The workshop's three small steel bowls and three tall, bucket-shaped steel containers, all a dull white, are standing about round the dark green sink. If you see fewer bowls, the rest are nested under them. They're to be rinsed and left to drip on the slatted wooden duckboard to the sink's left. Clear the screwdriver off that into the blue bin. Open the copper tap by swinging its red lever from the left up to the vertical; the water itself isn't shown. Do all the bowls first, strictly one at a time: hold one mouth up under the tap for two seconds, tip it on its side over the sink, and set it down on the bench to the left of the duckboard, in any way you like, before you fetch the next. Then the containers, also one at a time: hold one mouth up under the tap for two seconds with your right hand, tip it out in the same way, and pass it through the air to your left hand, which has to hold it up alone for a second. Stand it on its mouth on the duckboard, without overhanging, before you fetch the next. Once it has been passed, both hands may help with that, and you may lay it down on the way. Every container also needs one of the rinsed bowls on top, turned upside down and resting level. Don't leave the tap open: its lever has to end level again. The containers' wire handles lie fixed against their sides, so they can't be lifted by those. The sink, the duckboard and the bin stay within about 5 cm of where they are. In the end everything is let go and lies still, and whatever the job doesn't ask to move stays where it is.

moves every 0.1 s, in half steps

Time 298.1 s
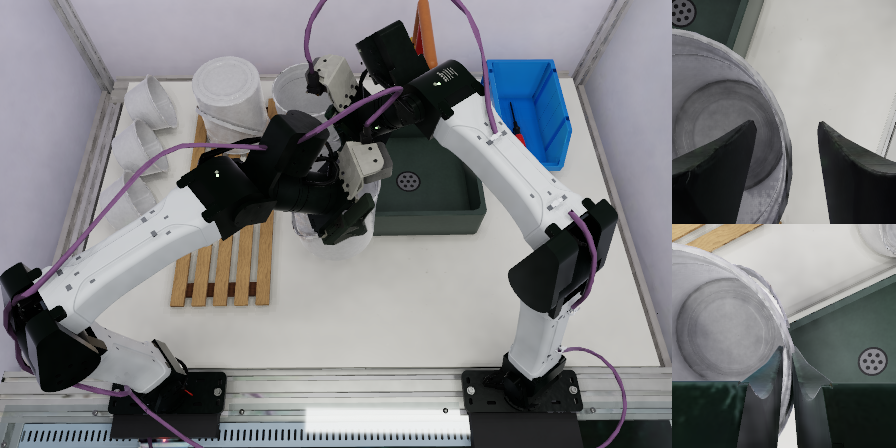C561 R499670379438573530543499590004 L506670348576560524529501404039

hold
L500500500501502502461
L500500500501502502461
L500500500499502503475
L502500495498504501494
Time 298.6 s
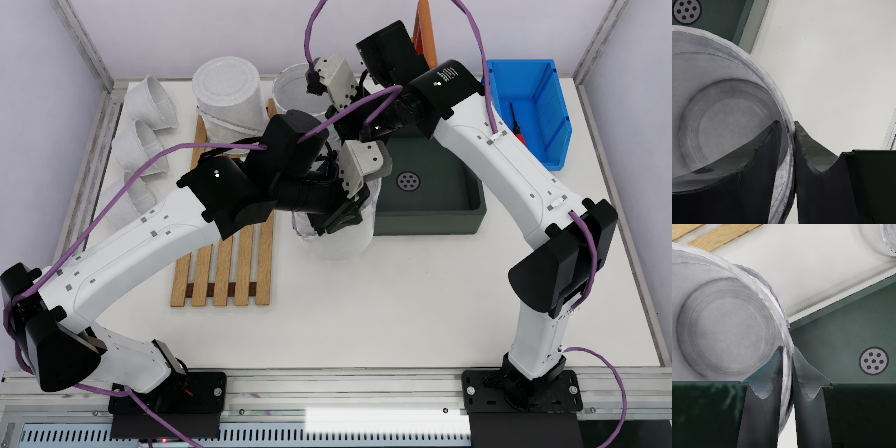C561 R499670379438573530543500590004 L506670348575561526531502405007

L501500493498506501494
L501500493498506501494
L501500493
L501500493
L502500495
L502500495
L502500495
L504500494
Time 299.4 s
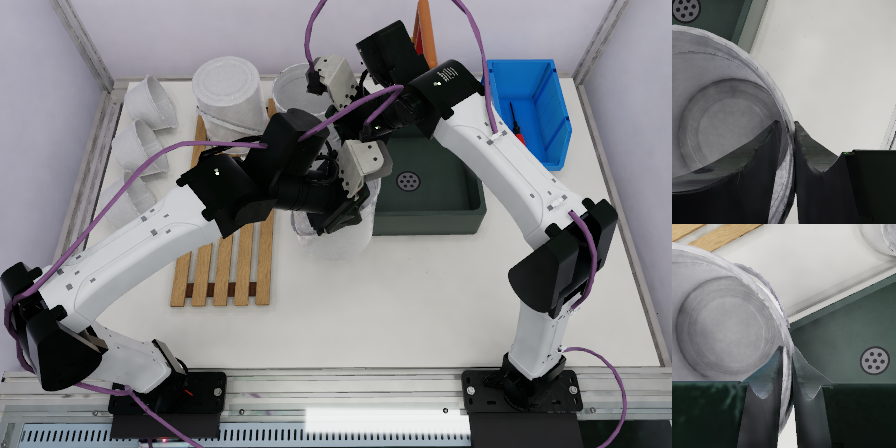C561 R499670379438573530543500590004 L506670348575561525531502405007

L504500494
L504500494
L504500494
L504500494
L504500494
L504500494
L504500494
R503494501503500501540 L503500497
R503490501503500503540 L503500497
R511472495506500513540 L503496501
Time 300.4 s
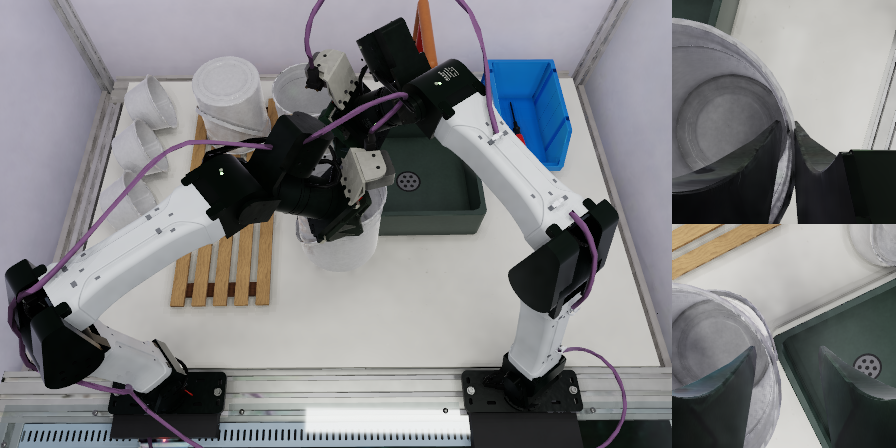C561 R497667381436570533543497590043 L506673343575564515523495403006

R524464480504500518540 L498484525511488495495
R538458472506500528540 L498476538517484494495
R542464467507498534528 L498476538517484494495
R544486466503496536506 L490476535511482490495
R539502471501494535500 L481476531504480489495
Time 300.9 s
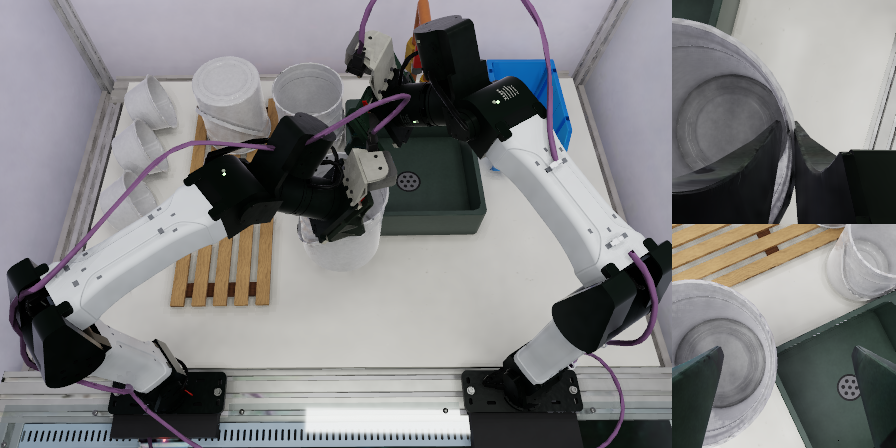C561 R505653378423549541544493590086 L507672345576563517525497403006

R545526473495492531500 L465476525488476484495
R548540471488488527500 L453478522477472480495
R548560467485484525500 L450482516466472474495
R546574461483482521500 L456484509460474470495
R534592454483478516500 L469488504456476467495
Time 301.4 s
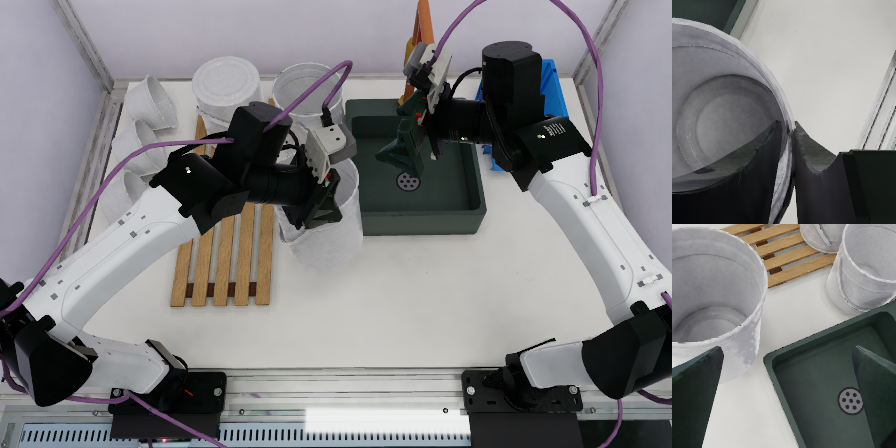C561 R516654375414532540540496591086 L497671350579557524540481410006

R526602451484478514500 L476488500455478466495
R517608450485478511500 L481490498455478464495
R515612451486480509500 L484490499454478462494
R513612452490482507500 L487490500455478459495
R515612451492484506500 L489488501454478457495
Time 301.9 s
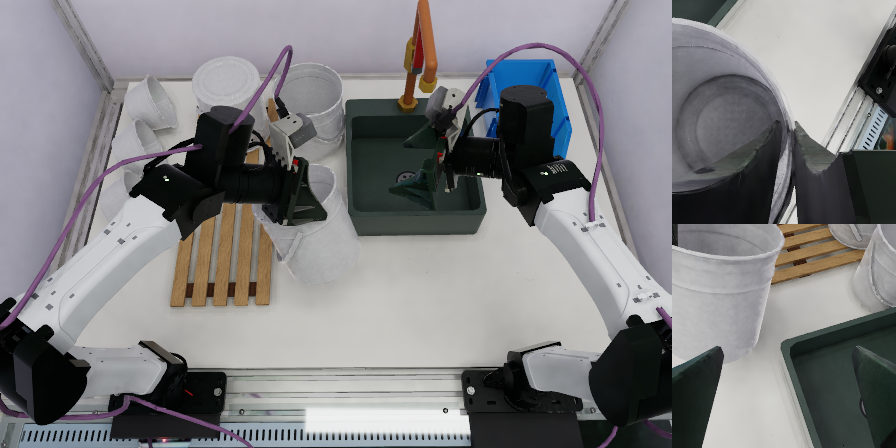C561 R520666369408525531532498595086 L492673352583550525548456424006

R515612451493486503500 L491488500454478457495
R515610451493486503500 L492488502454478457495
R513612452493488503500 L492488502454478457495
R512616450491488504500 L490488502455478455495
R510618449491488504500 L488488503455478455495
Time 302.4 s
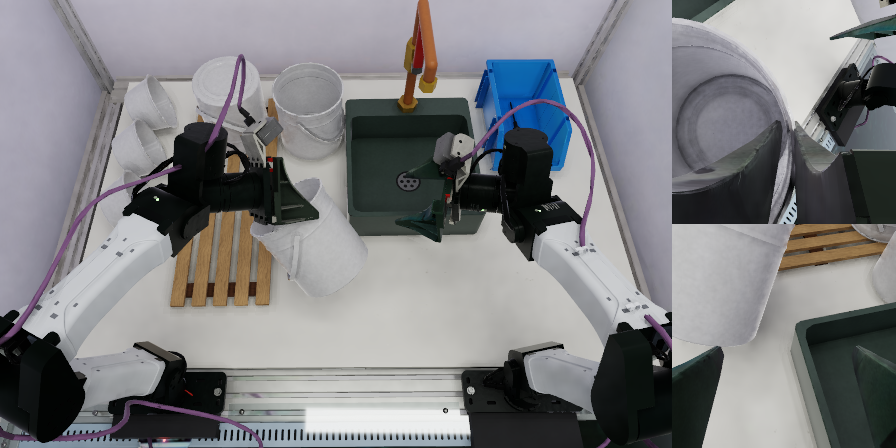C561 R523681362405519526525493597086 L488676355588538530548429449006

R508614450491488504500 L486488504455480455495
R502612451494490505500 L485488507454480453495
R498614453494490505500 L484488508454480453495
R490616454491490504500 L481492507454480453495
R483616457486492504500 L477490508454480453495
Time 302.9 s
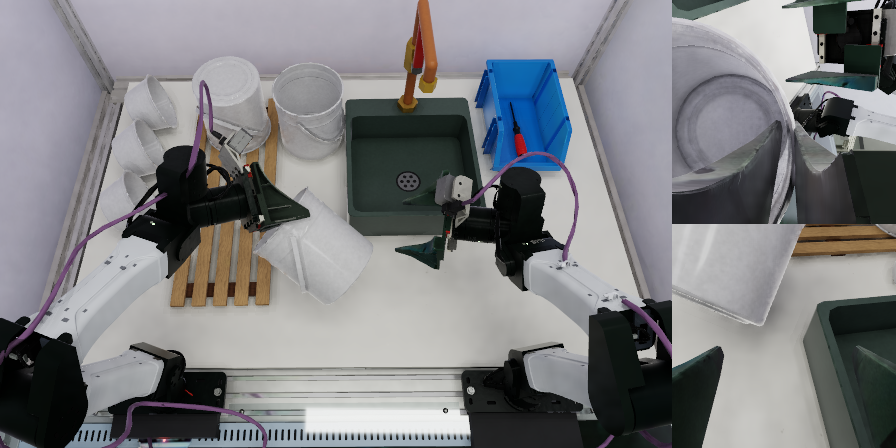C561 R523694357404514522520486597086 L484679357589527537539412472006

R471608461485492505500 L474490510454480453495
R457602460483492506500 L468490512454480453495
R450592468483494506500 L465494514452480454495
R447586476482498504500 L461498516452480454495
R443574482482502504500 L456506520451480456495
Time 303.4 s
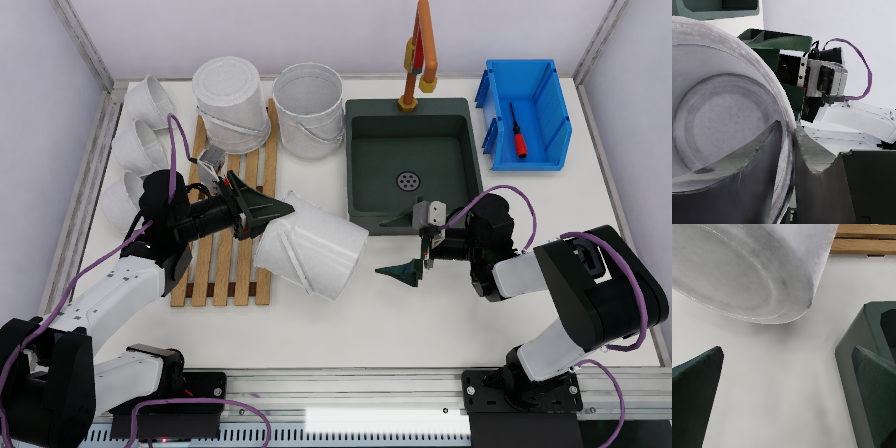C561 R513710354401509513512487598086 L476682361587515548518402498006

R441568487479504503500 L452514524447480456495
R439560493479506503500 L445524530443478458495
R437554503478506501500 L441528529441478459495
R437544511478508501500 L439530530443480462495
R445544510477508497500 L442530527446484465495
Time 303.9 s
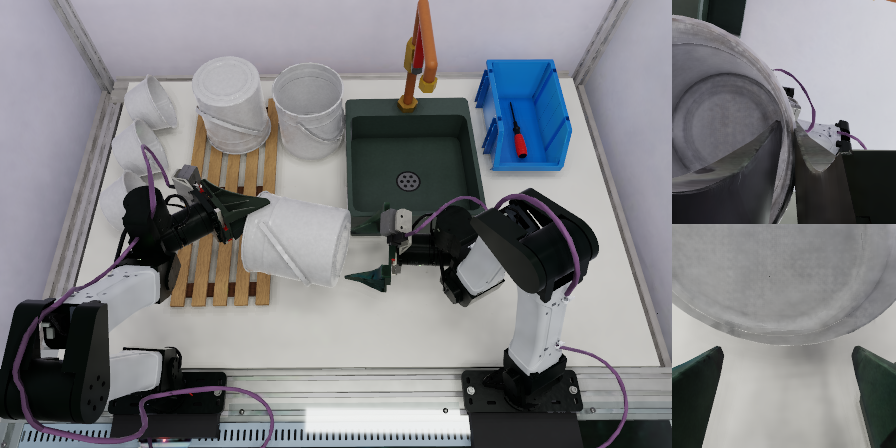C561 R499715354401505509509488599086 L465687367580512559498403523006

R458548504474508497500 L451530523451488470495
R471552500472508493500 L461530516455492474495
R479556497472508491500 L471528509459494477495
R484554494471508489500 L477528506462496480495
R488554492471508489500 L480528505465496481495
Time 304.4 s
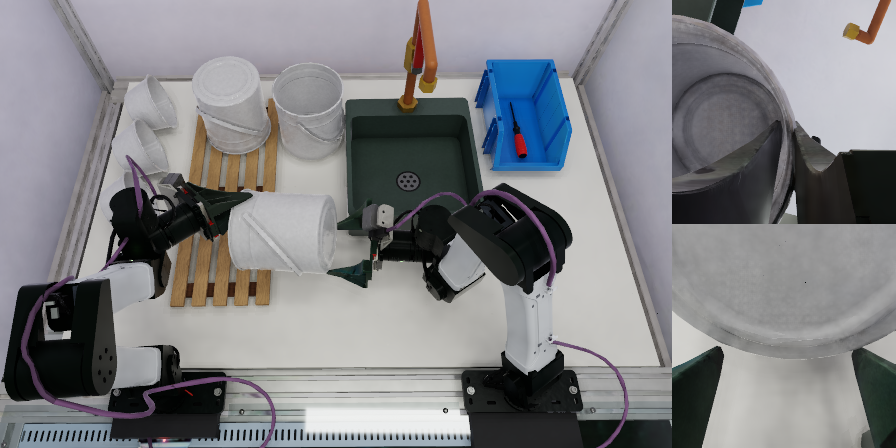C561 R492715356400502509509489599086 L458689371577513563488407534006

R492556493473506488500 L482528504465498481495
R496558491473506488500 L484528503466498483495
R496560491473506488500 L483526501467498482495
R495558489473506488500 L483526501467498482495
R495556489474506488500 L486524502467498482495
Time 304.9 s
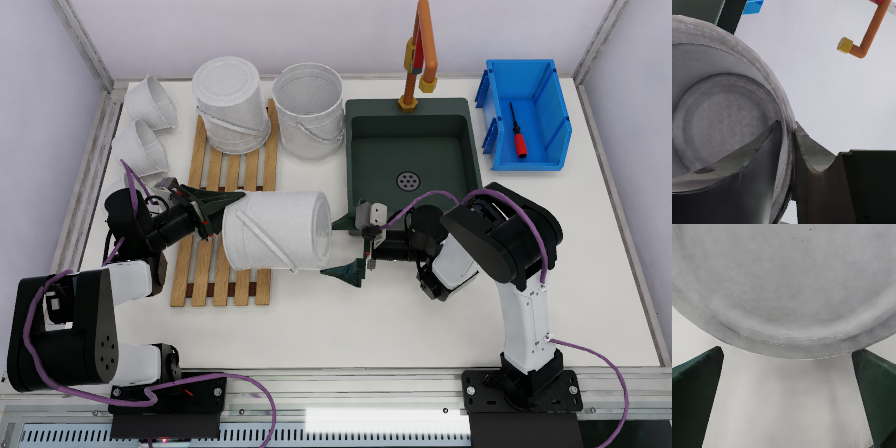C561 R489716357400502509509492599086 L454692373575515565484409539006

R499552489476506487500 L491522500470500483495
R504552489477506489500 L497518497473502484495
R506552489476506487500 L498518496474502486495
R506552489476506487500 L500516496474502486495
R506552489477506489500 L500516496474502486495
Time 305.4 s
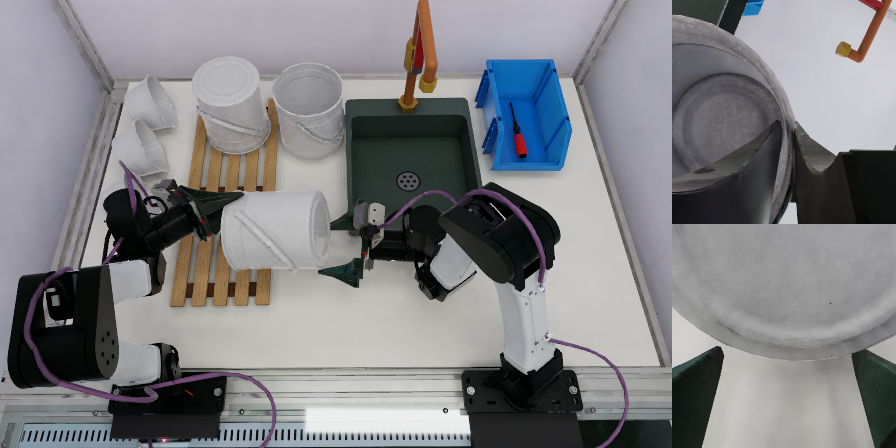C561 R488717357401502510510492599086 L453692373575515565483410540006

R508550488479504488500 L500516496474502486495
R508544490482504489500 L498516496476502487495
R508526490488502492500 L498514496480500490495
R507514490491500495500 L499510498486500493495
R507508490 L501504497492500497495
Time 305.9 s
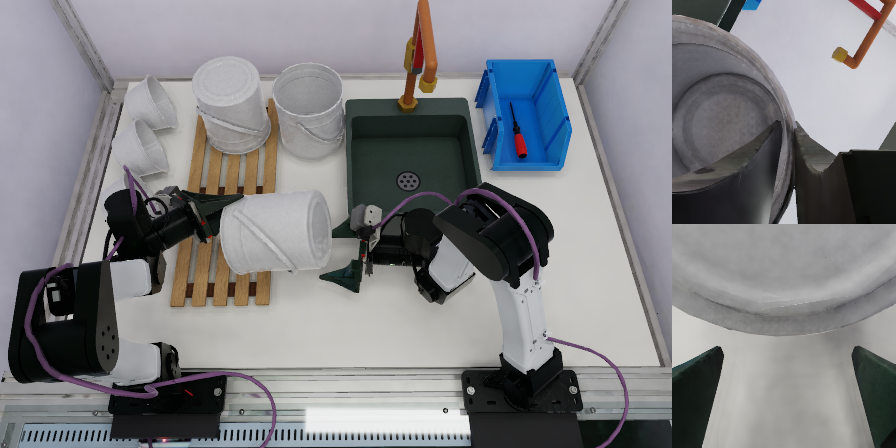C561 R488723356401508512512501599086 L453694373576517563479416549006

R503504492
R502498495
R499496498
R500494500 L501496497
R498494501 L501496497
R498494501 L502496499
R498494501 L500496500
R498494501 L502496499
R498494501 L501496497
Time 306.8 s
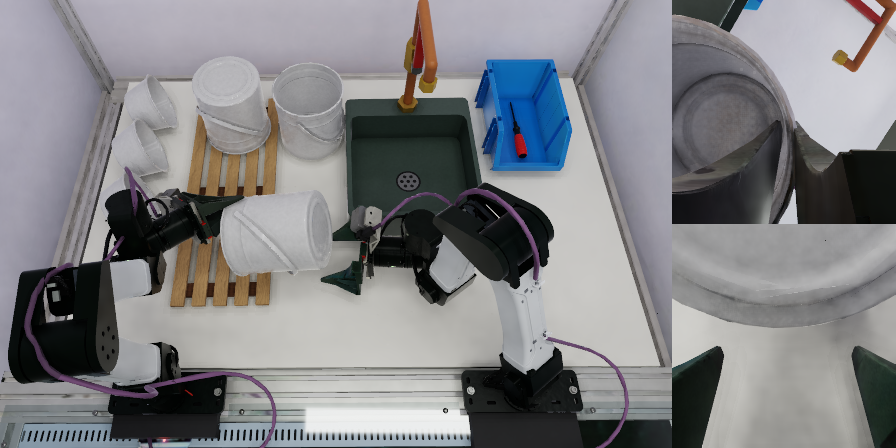C561 R489724356401509512513503599086 L453695373576518563478417551006

R498494501 L500496500
R498494501
R498494501
R500494500
R498494501 L500518500501500497495
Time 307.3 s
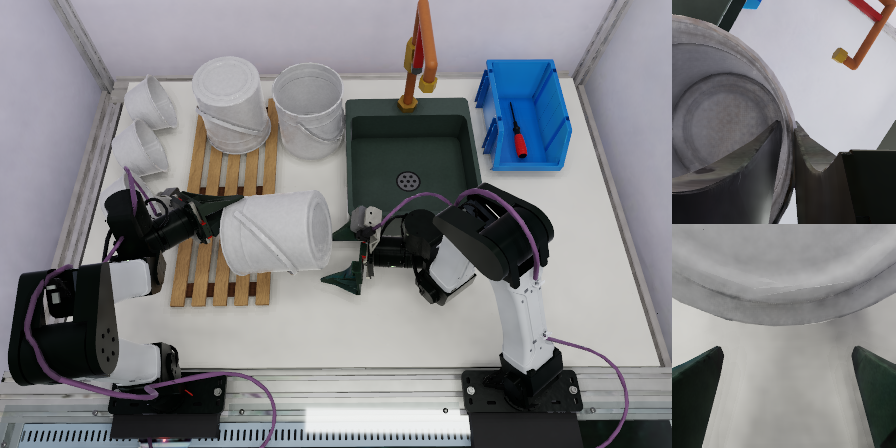C561 R489724356401509512512503599086 L453694373576518563478416550006

R498494501 L499534498499500494495
R499494503 L499546498499500494495
R499494503 L499548498497500495495
R499494503 L498522501
R492492502 L493506503507498497495
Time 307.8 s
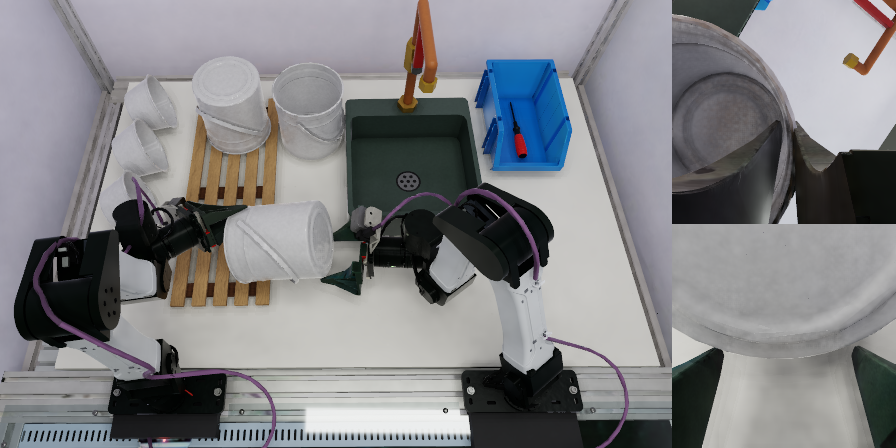C561 R489724355401509512512503599086 L454702372577518561478417552006

R486490502 L488508503
R486488502 L490512502
R482488504 L487514501
R482488508 L486514504495496498495
R479490512 L485516505495494498495
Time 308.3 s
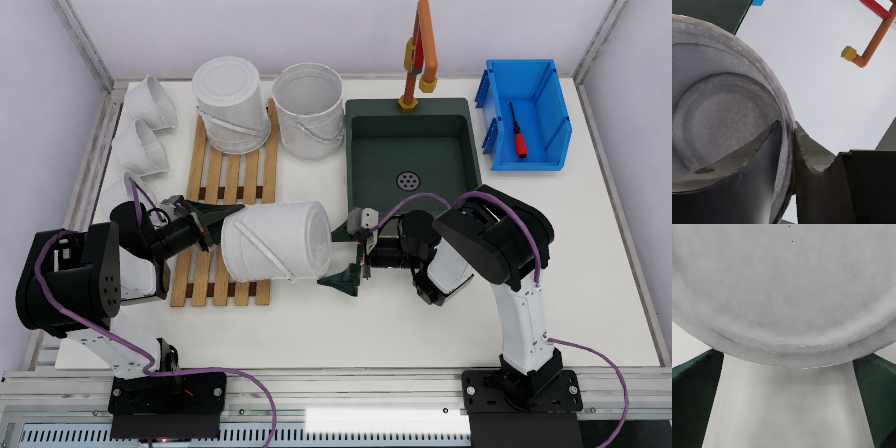C561 R487722354401508510510501600086 L452701372578514561477415548006

R479492512 L483516506493496499495
R481494511 L486516504493496499495
R484494509 L490514502496496500495
R489494510 L495514503
R491494509 L497514503496498500495
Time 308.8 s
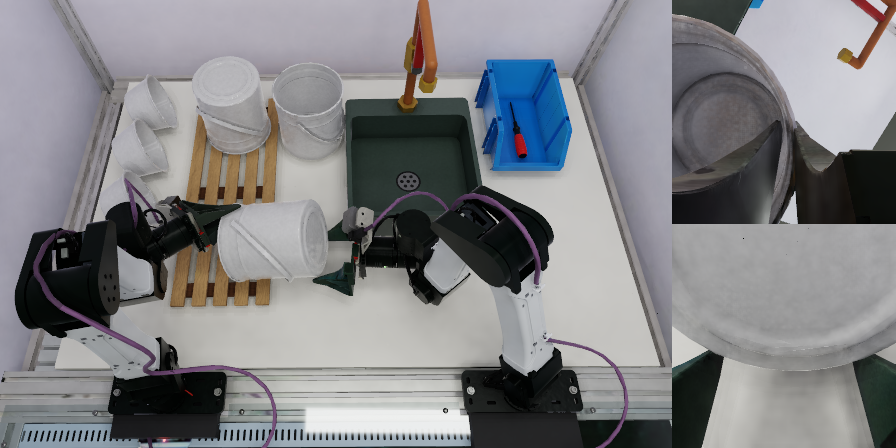C561 R485722354401508511511502599086 L451701372577514562476416548006

R491494509 L497514503494498501495
R491494509 L497514503496498500495
R492494510 L497512503
R493492508 L497510503
R495494504 L497510503
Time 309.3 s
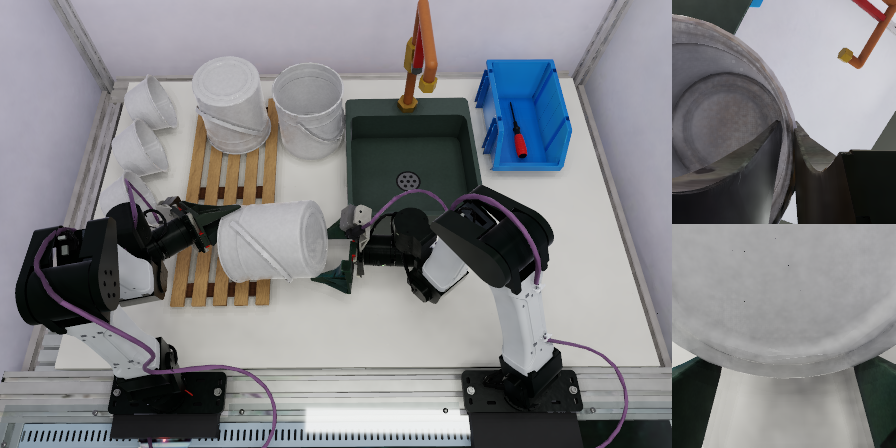C561 R484721355401508512512502599086 L451702372577514562476416549006

L497510503496496500495
L497510503
L499510503
L499508503
L499508503
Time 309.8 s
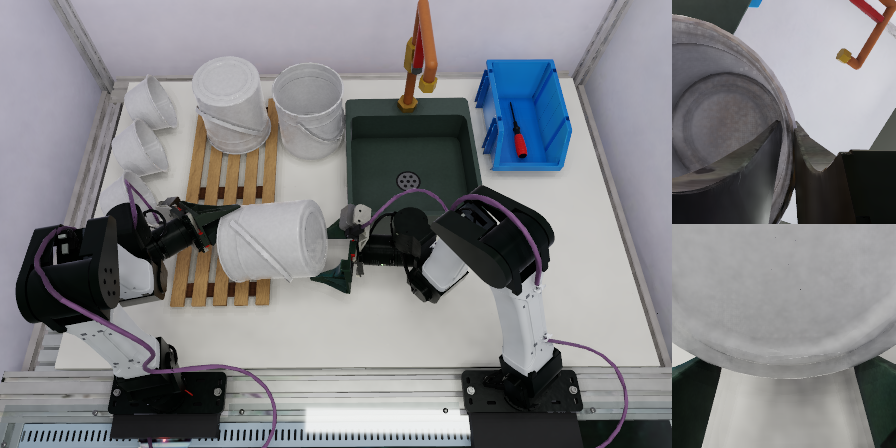C561 R484721356401509512512502599086 L450702372577514562475416549006

L499508503
L499508503
L498508501
L498508501
L498508501
L498508501
L498508501
L498508501
L498508501496498502540
L498508501497498503540
L495506498500500513540
L490494493507504525509
R503500503 L483484492514506540505
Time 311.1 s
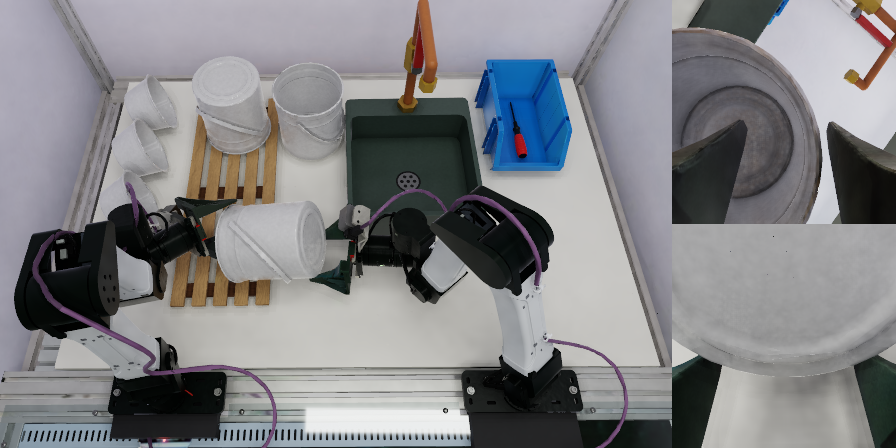C561 R484721355401509512512502599086 L449706372574523563479419554051

R503500503 L475476498519506551500
R503500503 L469480499517508556500
R503500503 L466492489512508559500
R502500504 L461496478507508558500
R502500504 L457492474507508558500
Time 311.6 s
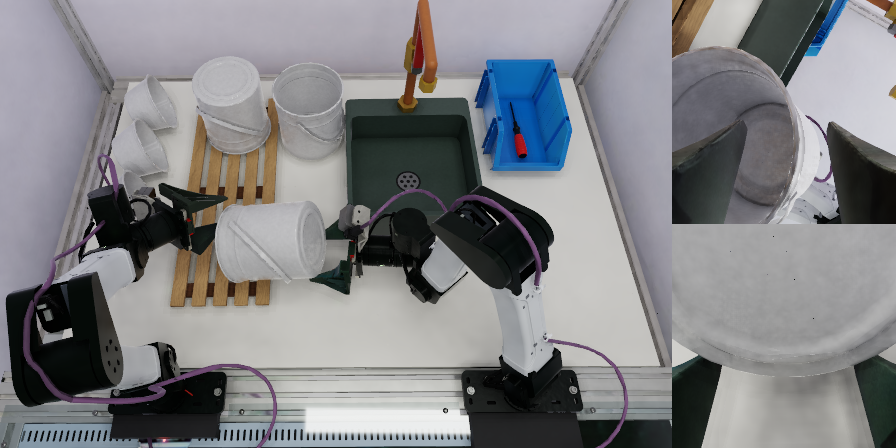C561 R484721355401509512512502599086 L443704372564542564508413548051

L462478471498504549500
L468470473491500542500
L480462472476494529500
L486456474465488520500
L493454475458484515500
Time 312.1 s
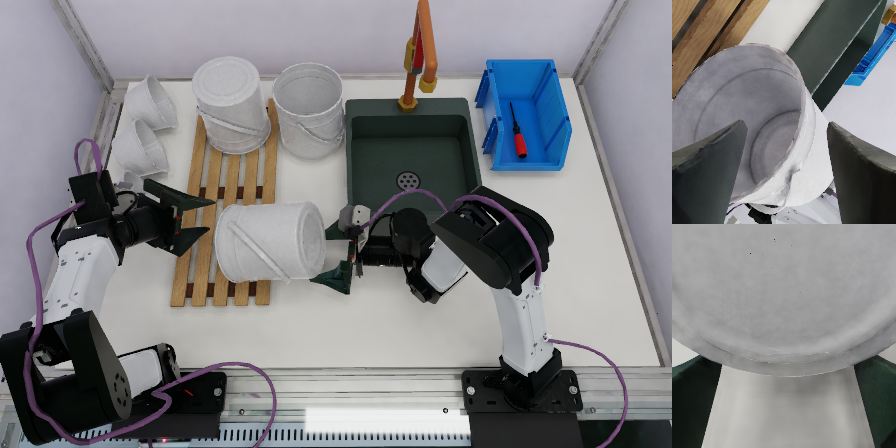C561 R484721355401509511512502599086 L437701368550563559525424560051

L496452473455482512500
L499458470453478508500
L497464470452474507500
L496474471450472506500
L496478473449472504500
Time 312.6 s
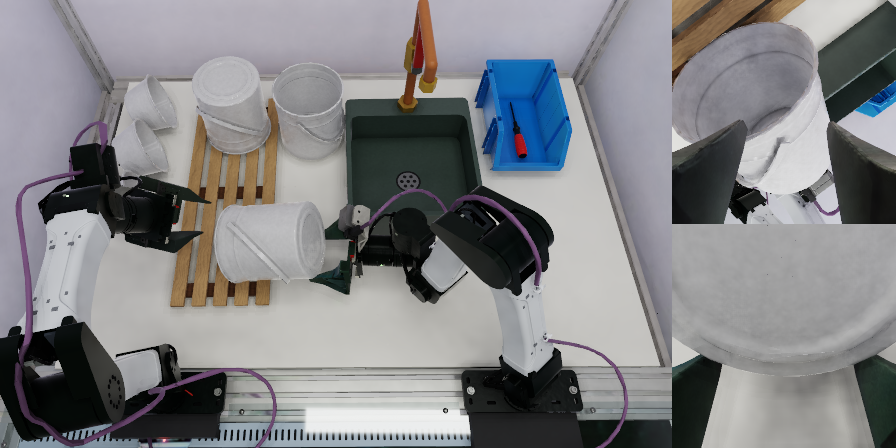C561 R484721355401508511511502599086 L436696364537583542523448582051

L498480481463478502500
L499480483466476503500
L498478481464476503500
L500474491472480502500
L501474497484484499500
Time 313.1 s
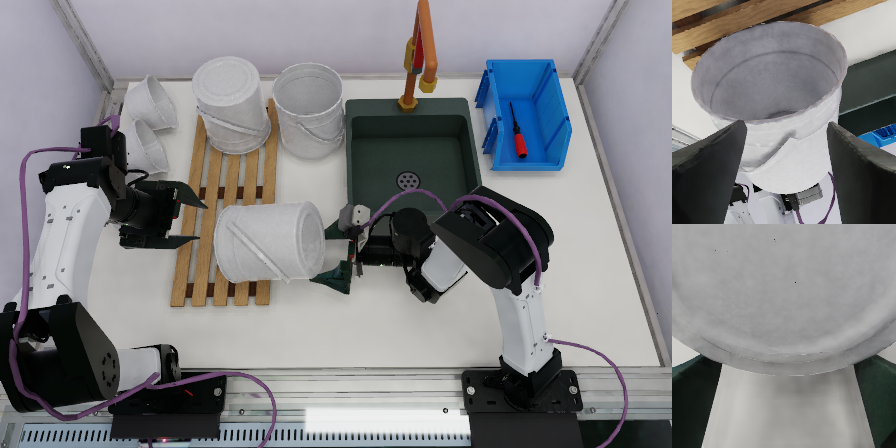C561 R484721355401508511511502599086 L435696361529592525515470594051

L503478497494488496500
L506476499500492496500
L507474506505494496500
L507474510508496494500
L507474510509498496500
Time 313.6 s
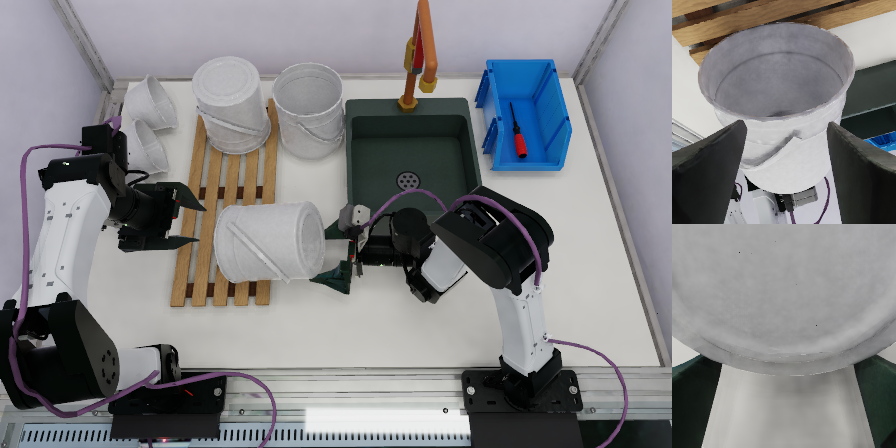C561 R484721355401508511511502599086 L434696360528593522512474596051

L506480508507498497500
L507482506506500495500
L506488504505500496500
L504496500
hold
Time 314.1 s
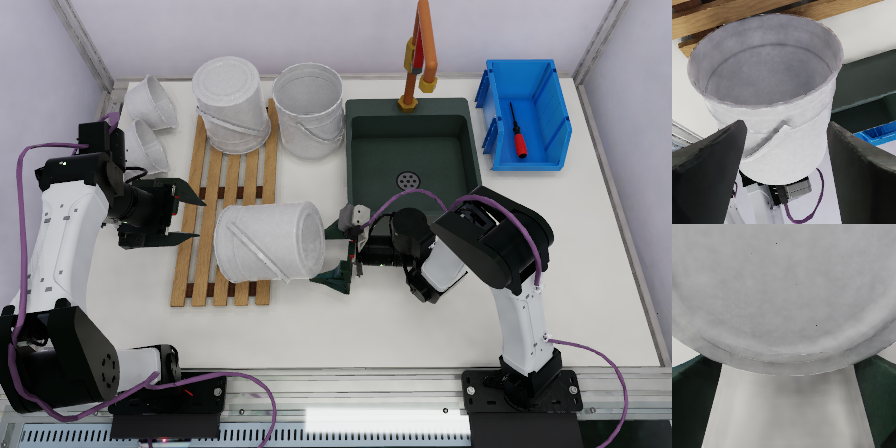C561 R484721355401508511511502599086 L435693360529592525510471595051

hold
hold
hold
hold
R492484502 L498504501500500500535
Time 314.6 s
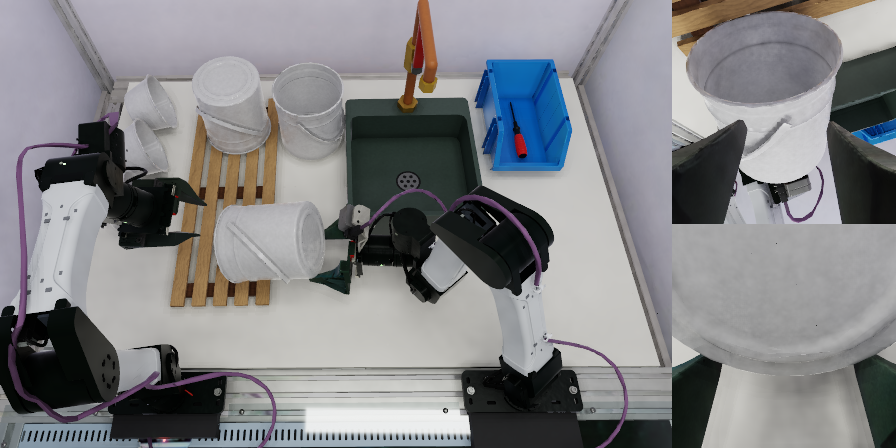C561 R483721355401508511511502599086 L435693360530592525510471595056

R481466502 L498504501500502500535
R470452503 L499504503500502500525
R464440503 L499506503
R455438499 L499506503
R455448492 L499506503
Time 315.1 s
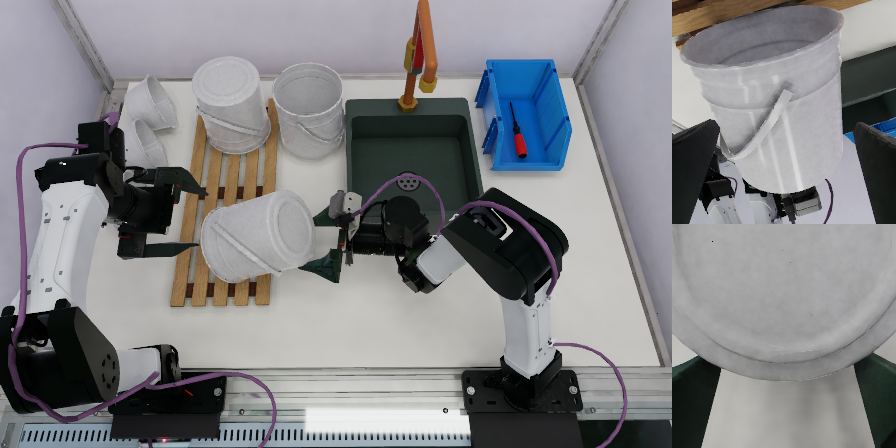C561 R478711358401505512512499599086 L435693361530592525510470595086

R454460491492500488500 L498508501
R456468490490500483500 L498508501
R453474489488500468500 L496510502
R453480489489498457500 L496510502
R455494488486498445500 L496510502
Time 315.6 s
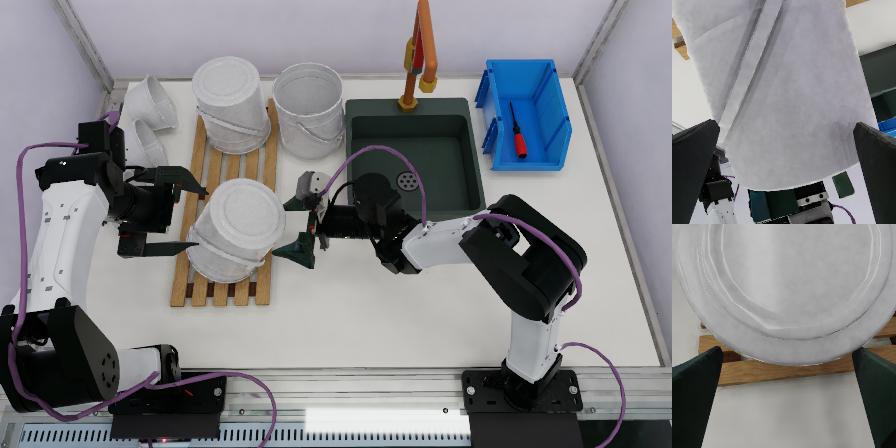C561 R467700360402513513513498599086 L435693361530592526511470595086

R462508485484500437500 L496510500
R482528480484500441500 L498512496
R495530474486500451500 L503512492495504498500
R515530471490498465500 L498520490493506494500
R529524471493498475500 L485528491492508493500
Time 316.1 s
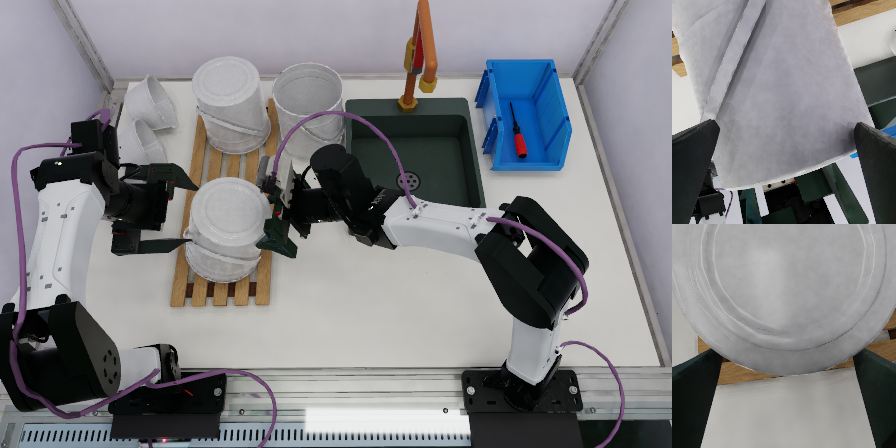C561 R462698361407535513514499599087 L432694364526592529509468594086

R537518470493496481500 L471538494492508493500
R541502470494496487500 L459546497491506495500
R536498472496498491500 L473536495495506498500
R538500473494498492500 L480534494497508497500
R540514473493496490500 L486530493497508497500
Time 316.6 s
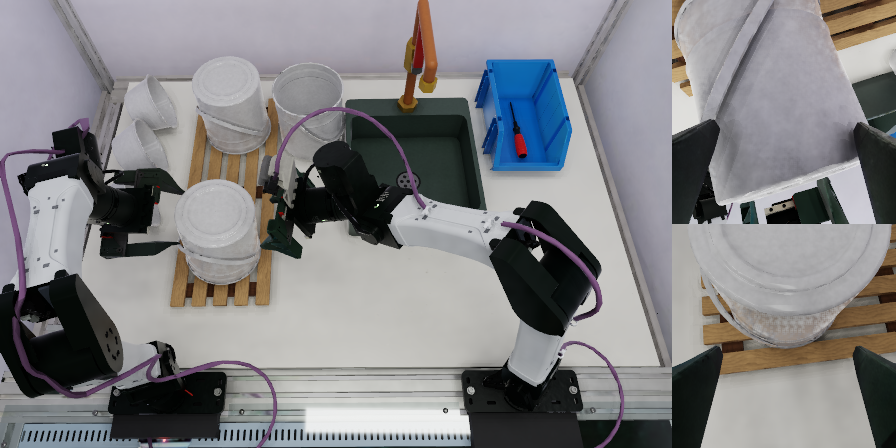C561 R464695360408537513513498599087 L424699365527592528508469595087

R543524474490496487500 L484532494497508497500
R539526475490496487500 L490528492494506496500
R536522472490496489500 L493526490496506495500
R534520469490496489500 L498522490496506495500
R534520469490496492500 L498522490496506495500
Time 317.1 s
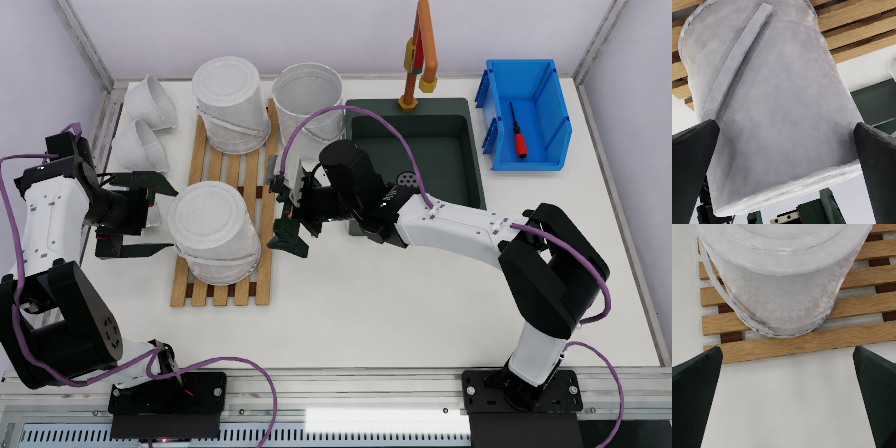C561 R467695360409538514514497599087 L421703366528592528510468594087

R532520470490496492500 L496524491493504494500
R533520471490496492500 L491524491494504496500
R533520471490494492500 L488524492494502496500
R530520471490494492500 L490518493
R529522471491494491500 L496514495
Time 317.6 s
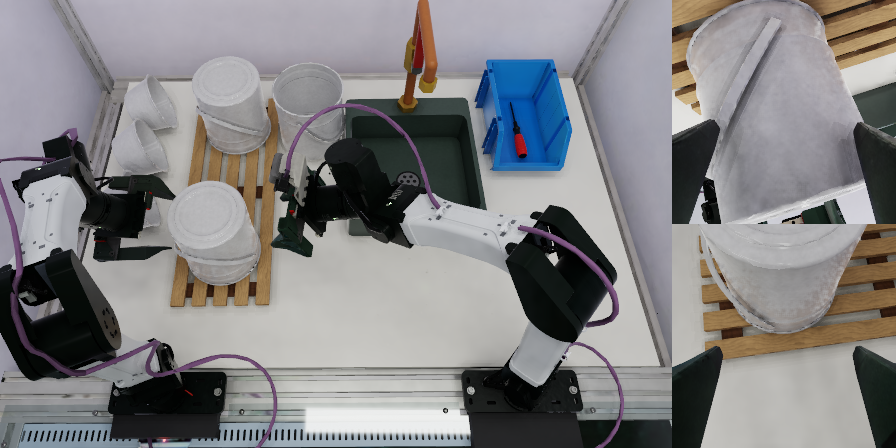C561 R469693360408538514514498599087 L419705365529592526511470595087

R524526471490494489500 L499510494
R524528471489494490500 L499510494
R524526471489494490500 L499510494
R522524472490496492500 L499510494
R520522476492496493500 L499508494
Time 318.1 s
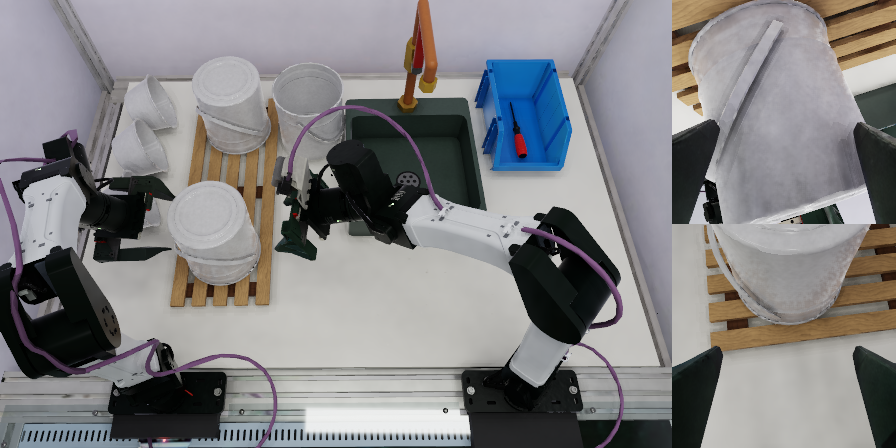C561 R471695358409540512513500599087 L419706365530592525511470595087

R512514483493498494500 L500504496
R505508491
R501504497
hold
hold
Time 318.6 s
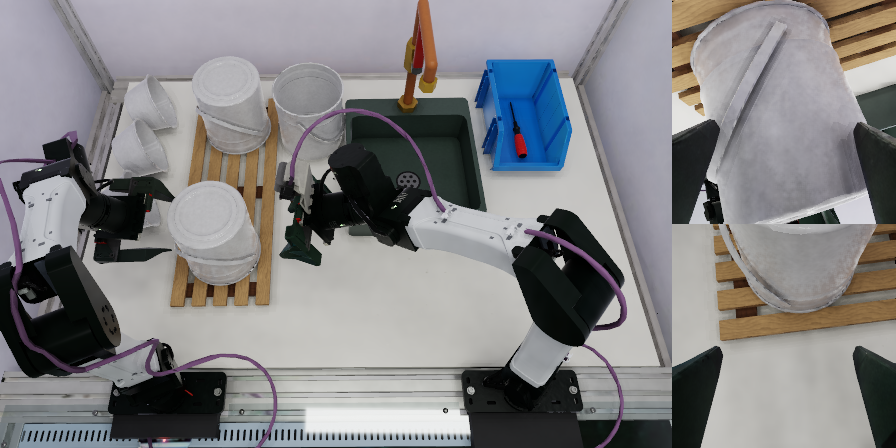C561 R472697356410543510512502599087 L419706365530592525511470595087

hold
R505494520501508502460 L486476489507508506500
R509490538500518500460 L471452480515518513500
R511488548500522500461 L463440477518522516500
R515484566500530500487 L468418469528530522500
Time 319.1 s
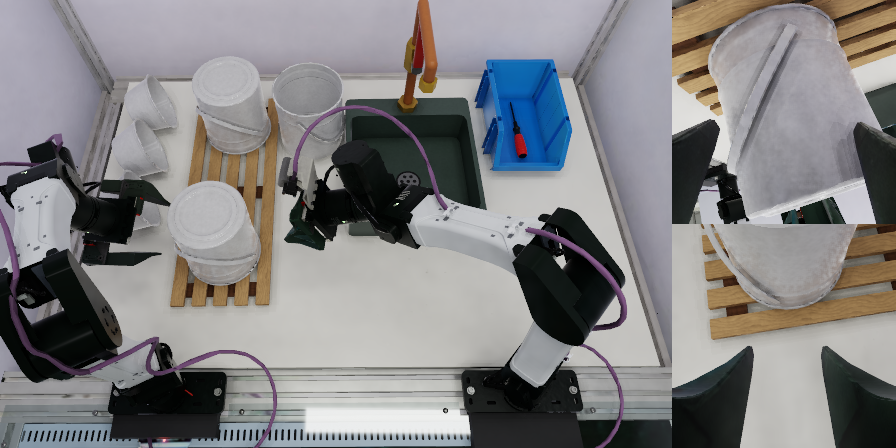C561 R474697359411543514517502599041 L415703362529592527517468593087

R516478578501536502492 L476408458532536527500
R518474591501542502500 L496414440536542530500
R516470601501544502500 L512422431534544531500
R515472603501546502500 L532440426534544531500
R516480607500546500500 L546456424533544529500
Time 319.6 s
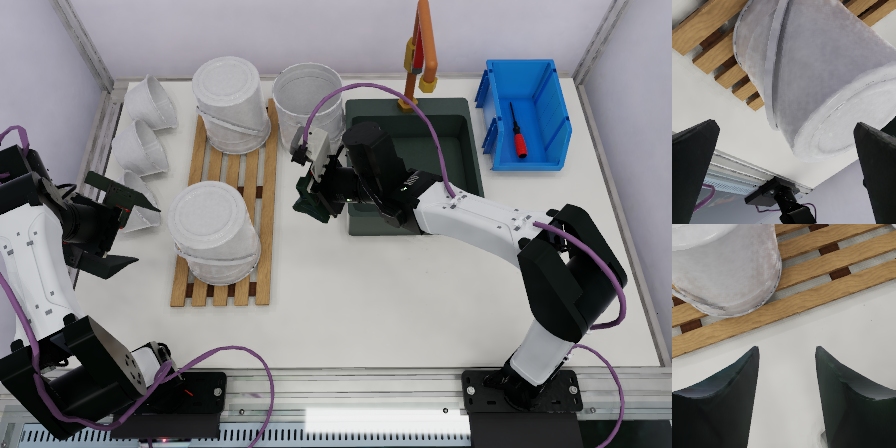C561 R478692373415542533537501593037 L415690352520589541543454578087

R521494607497546499500 L560478424530542528500
R524498608497546499500 L568490429530542526500
R526496609497548499500 L572504442532542527500
R526490609498548501500 L569512453532538527500
R525484612498548501500 L562524471533534529500
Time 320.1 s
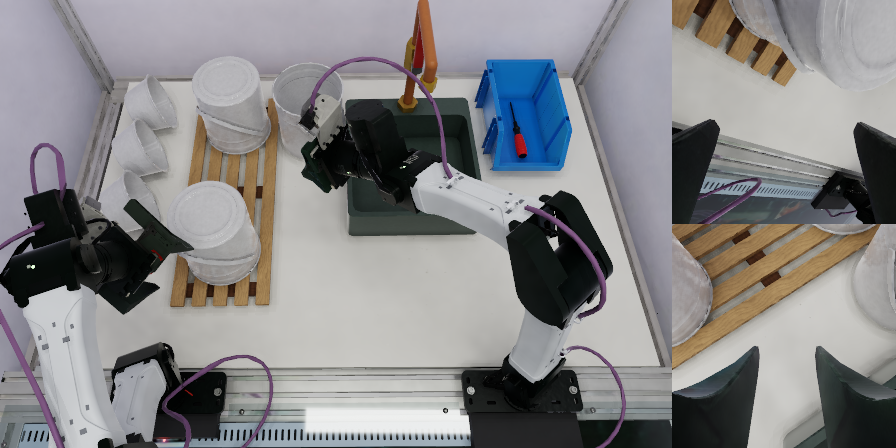C561 R483691388425543550556501583037 L428689338521583552566449556087

R528484613498548501500 L551528492538528531500
R530486612498548501500 L538534515541522532500
R533488610498548501500 L527536534543514531500
R533490606496548500500 L512532554547508531500
R533490606496548500500 L506530566551504529500
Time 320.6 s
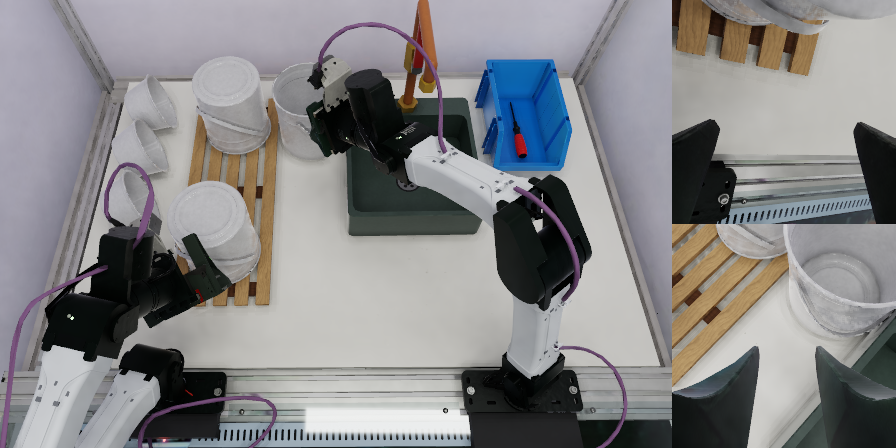C561 R488687408440542568575501566037 L441702332523577560589458520087

R534490601496548502500 L498526572553504528500
R535494599496548500500 L495522575555506529500
R535502594496548500500 L491516575554510530500
R534504592496548500500 L490512573553516533500
R528510566497538499500 L491494561545512526500
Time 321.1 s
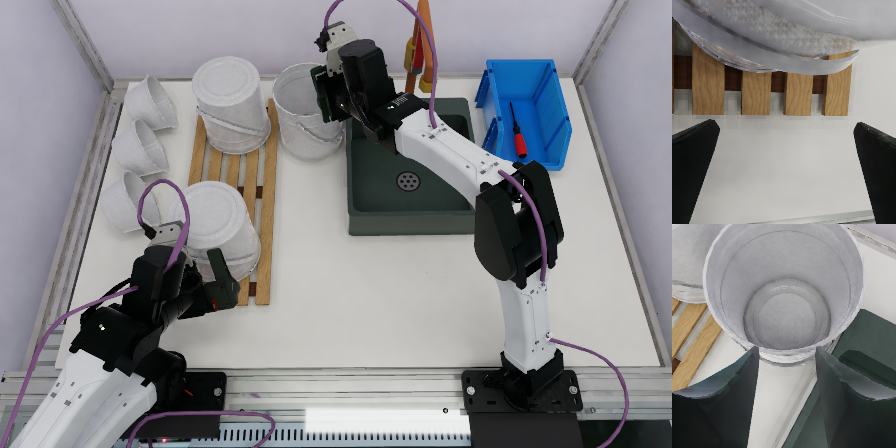C561 R492684423455543579587502549037 L440714338518569570596472504087

R528514560497536499500 L493488556544514524500
R525514554497534499500 L493484552541514521500
R522508558500534500500 L493490547539514522500
R520508548500528500500 L494486540532508516500
R521512541500526500500 L493480538531506514500
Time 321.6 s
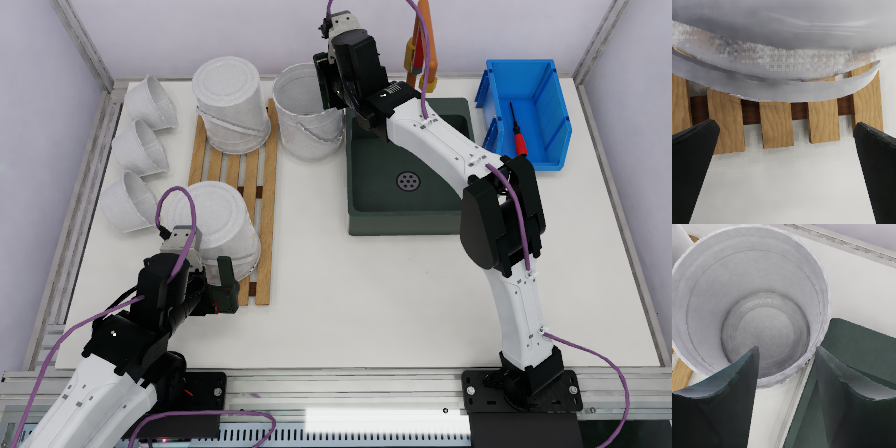C561 R495685431468544584594501535037 L439719343517562577599487489087

R519510537500524500500 L494478536528506513500
R516508539501524502500 L494480534527506512500
R515510537501524502500 L493482532525504511500
R517512536500522500500 L493482532525504511500
R517512536500522500500 L495482531524504509500
